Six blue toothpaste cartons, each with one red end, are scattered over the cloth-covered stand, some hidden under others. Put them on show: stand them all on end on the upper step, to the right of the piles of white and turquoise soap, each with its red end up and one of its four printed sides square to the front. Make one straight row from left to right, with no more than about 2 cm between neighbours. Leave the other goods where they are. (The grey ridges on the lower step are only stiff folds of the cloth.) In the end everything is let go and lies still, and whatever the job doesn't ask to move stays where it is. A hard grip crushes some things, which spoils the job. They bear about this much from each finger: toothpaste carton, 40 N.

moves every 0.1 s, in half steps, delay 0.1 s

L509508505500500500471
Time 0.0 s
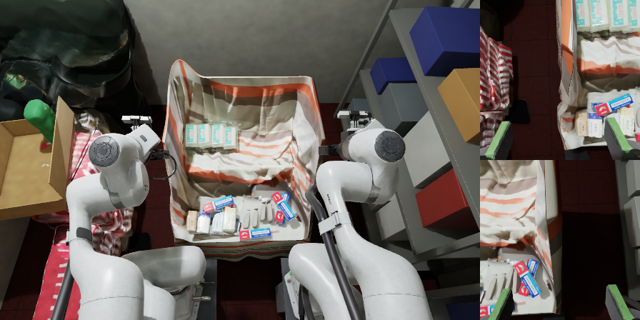C561 R586711373501587549600498502090e572670223 L431715370499588547600501502091e453668222

L517516508500502500471
L541538520498504502474
L565556533498508502485
L596584549494512503500
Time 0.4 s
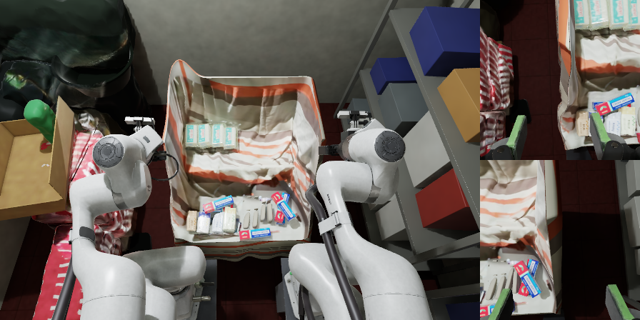C561 R586711373501587549600498502090e572670223 L433717370498589546600502500064e453667223

L617606558492516503500
L627624559489524506500
L629636557485530506500
L621646544481540509500
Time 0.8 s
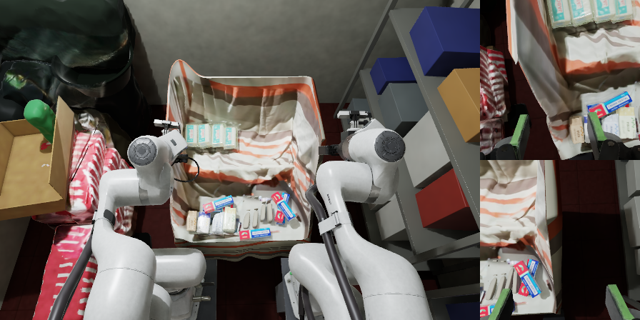C561 R586711373501587549600498502090e572670223 L448732376498590544599507490062e450660231

L616654534477548509500
L597658513473562512500
L580662495472576514500
L553660472470584514500
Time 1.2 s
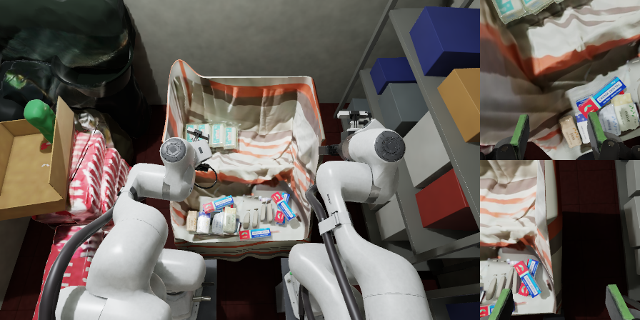C561 R586711373501587549600498502090e572670223 L464754379502594533593511464062e446648250

L532658455471590512500
L514656441473590508500
L505656433475588506500
L499654437478578501500
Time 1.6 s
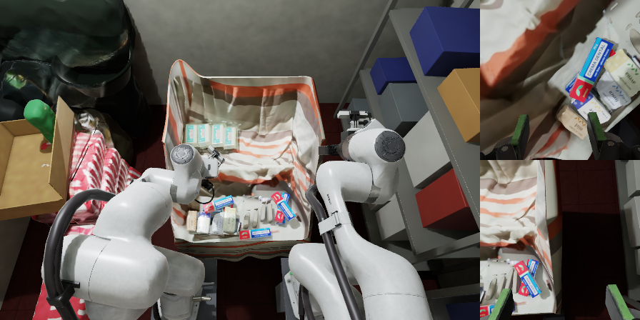C561 R586711373501587549600498502090e572670223 L469777371507598516568507427062e444643272

L498652446482570501500
L497628466488550500500
L496606482492534503500
L496576499499520504500
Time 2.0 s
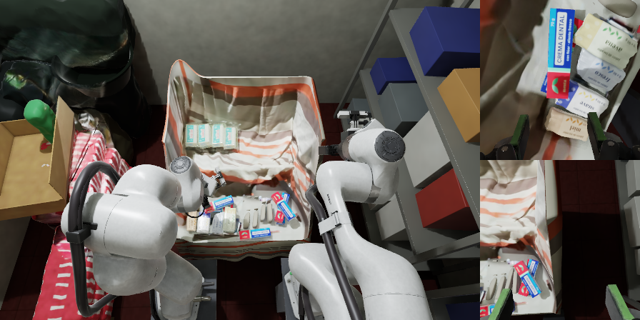C561 R586711373501587549600498502090e572670223 L469797361513599504542498409062e447643292

L498554512501514506500
L498536516501508504500
L501524518503506504500
L502514516
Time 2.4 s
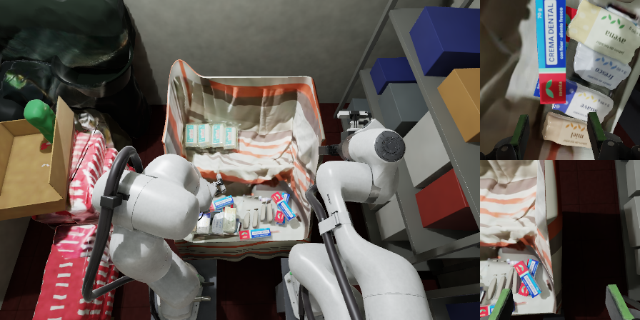C561 R586711373501587549600498502090e572670223 L468806360511599502536498407062e457645302

L504508512
L503504510
L503502510
L503500508
